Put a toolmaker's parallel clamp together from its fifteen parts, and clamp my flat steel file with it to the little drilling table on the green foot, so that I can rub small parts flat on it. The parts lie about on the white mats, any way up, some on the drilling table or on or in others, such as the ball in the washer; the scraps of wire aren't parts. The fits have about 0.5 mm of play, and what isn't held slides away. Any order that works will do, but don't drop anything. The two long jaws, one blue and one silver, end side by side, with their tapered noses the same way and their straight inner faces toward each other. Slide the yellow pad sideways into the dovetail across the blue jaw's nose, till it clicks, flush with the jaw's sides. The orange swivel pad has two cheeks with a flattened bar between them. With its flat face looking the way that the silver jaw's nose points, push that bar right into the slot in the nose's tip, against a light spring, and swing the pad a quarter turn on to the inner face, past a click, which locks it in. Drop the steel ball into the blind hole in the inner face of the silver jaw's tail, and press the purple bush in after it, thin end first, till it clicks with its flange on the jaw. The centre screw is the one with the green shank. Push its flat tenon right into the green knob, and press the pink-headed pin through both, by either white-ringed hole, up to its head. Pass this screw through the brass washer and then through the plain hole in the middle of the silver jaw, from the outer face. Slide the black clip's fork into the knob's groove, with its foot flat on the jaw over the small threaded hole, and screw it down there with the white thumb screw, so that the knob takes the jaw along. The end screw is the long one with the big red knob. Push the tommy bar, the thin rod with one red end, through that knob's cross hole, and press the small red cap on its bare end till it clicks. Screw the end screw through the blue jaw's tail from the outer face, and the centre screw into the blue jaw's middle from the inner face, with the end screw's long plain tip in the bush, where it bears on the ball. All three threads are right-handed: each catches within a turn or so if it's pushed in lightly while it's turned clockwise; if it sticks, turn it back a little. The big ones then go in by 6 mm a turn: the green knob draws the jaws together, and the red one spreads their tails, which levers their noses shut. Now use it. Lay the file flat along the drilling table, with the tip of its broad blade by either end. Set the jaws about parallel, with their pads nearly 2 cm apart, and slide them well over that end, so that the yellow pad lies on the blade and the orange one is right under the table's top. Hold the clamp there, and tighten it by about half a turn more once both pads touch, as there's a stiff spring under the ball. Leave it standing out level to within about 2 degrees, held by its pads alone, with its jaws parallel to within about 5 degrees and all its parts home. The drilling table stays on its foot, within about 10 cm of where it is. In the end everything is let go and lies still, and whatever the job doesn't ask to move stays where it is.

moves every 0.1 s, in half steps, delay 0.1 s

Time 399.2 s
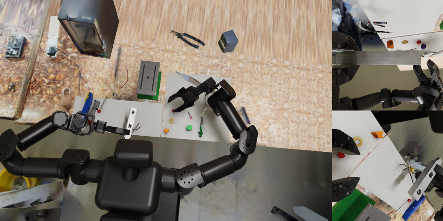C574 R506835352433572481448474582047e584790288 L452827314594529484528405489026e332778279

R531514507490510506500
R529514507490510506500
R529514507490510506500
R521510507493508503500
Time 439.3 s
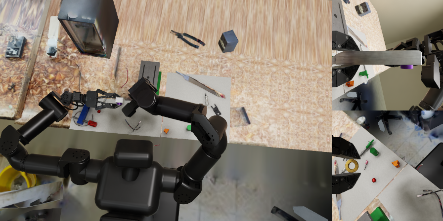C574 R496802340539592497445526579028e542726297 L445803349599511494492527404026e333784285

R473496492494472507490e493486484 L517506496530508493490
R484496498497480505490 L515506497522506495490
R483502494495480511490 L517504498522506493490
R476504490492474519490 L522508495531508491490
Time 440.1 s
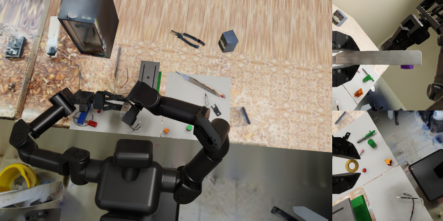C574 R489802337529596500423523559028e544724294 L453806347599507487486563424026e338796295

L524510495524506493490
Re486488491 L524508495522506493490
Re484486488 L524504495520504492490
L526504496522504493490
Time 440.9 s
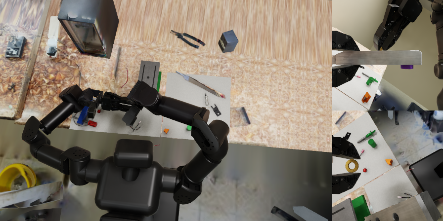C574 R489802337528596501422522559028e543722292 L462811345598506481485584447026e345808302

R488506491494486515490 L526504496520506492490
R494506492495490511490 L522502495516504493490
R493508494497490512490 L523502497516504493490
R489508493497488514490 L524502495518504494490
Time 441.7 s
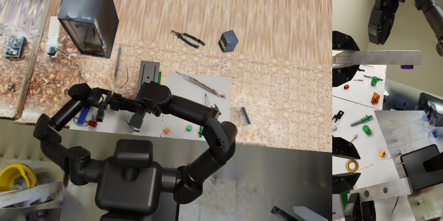C574 R484804334509600500411508544028e552727292 L472816343597507477487595472026e354817308

R493508494497492512490 L524506495512504494490
R493508494500492510490 L522502495512504494490
R493506494500492510490 L519500496512504494490
R495506495498494510490 L515498497510502494490
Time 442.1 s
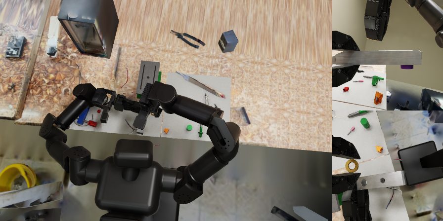C574 R483806334501600499408501538028e556730293 L476818342596507475488598481026e359822310

R497510495499496506490 L515498499507502495490
R497512495 L513500497507502497490
R499512496499498504490 L513500497507502497490
R498512498 L511498496505502495490
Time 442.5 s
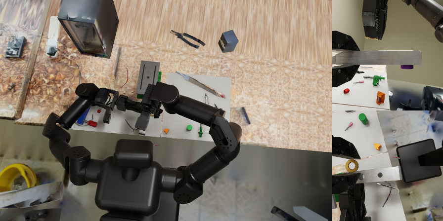C574 R482807333497600499407498536028e558731293 L479819342596507474489599487026e362824311

R500512498500498502490 L511498496505502495490
R498510498 L509498498
R499510496500498502490 L507498497505502497490
R498510498 L507500497
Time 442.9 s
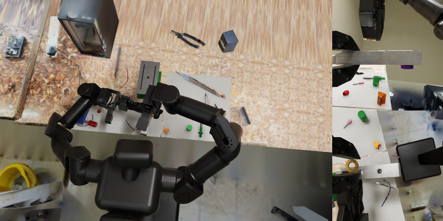C574 R481809333496600499406496535028e558732293 L481820341596507473490599491026e364825312

R500510498498498502490 L509496498503500497490
R500508498 L509496498505500497490
R500508498500500502490 L507498497
R498508500 L507498497503502497490
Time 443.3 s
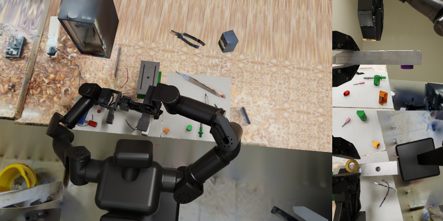C574 R481810332495600498406496533028e559733294 L482821341596508473490599494026e366826312

R500510498500498502490 L507498495
R500510498 L509498498503500497490
R500510498499500504490 L509498498505500497490
R498508498 L509498496505502497490
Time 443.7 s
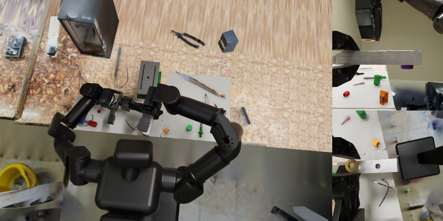C574 R480811332493600499406494533028e559733294 L484822341596508472491600497026e367827313

R500506498 L505496497
R500504498 L502494500
R502504498 L500494500
R502504498 L500494498
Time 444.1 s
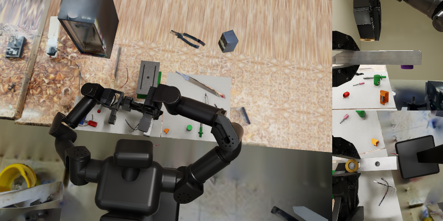C574 R480812332492600498406493533028e560734294 L485822341596508472491600498026e368827313

L500494498
L500494498
L500494500
L500494500
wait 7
R500502500
R500506500500498502490
R500508500
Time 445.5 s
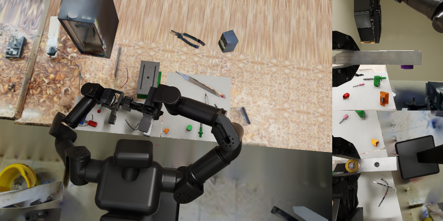C574 R481813332492600498406493533028e560734294 L485821341596507472492600498026e368827313

R500508498499500504490
R500508498
R500508498
R498508498
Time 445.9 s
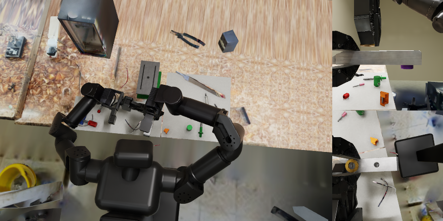C574 R481814332490599498406491533028e561735294 L485821341596507472492600498026e368827313

R500508500
R500510500
R498510500
R498506498
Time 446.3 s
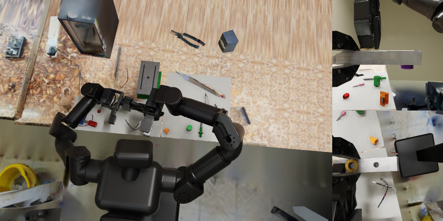C574 R480816332490599498406491533028e561736294 L485821341596507472492600498026e368827313

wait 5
R500502500
R500504500
R500506500
R498506500
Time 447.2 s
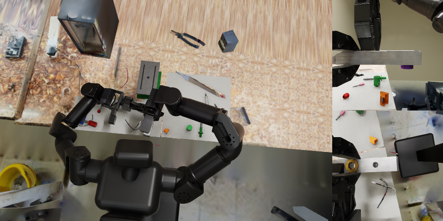C574 R480817332490599498406491533028e561736294 L485821341596507472492600498026e368827313

R500500500
R500500500
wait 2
R500500500500500500514
R500500500500500500508
R500500500500500500506
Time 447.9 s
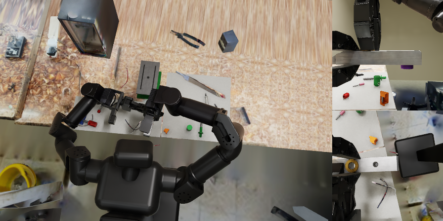C574 R480817332490599498406491533032e561736295 L485821341596507471492600498026e368827313

hold
L500504500
L500504500
L500504500
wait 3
R511460496
R522420495500498502500
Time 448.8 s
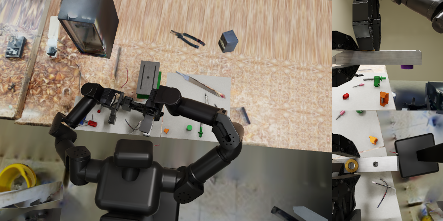C574 R481816331490600497406492532035e562736294 L485821341596507471492600498026e368827313

R521436497504486509500
R520478494503478513500e545542492
R519500490499480512500e539546501
R517504488499482512500
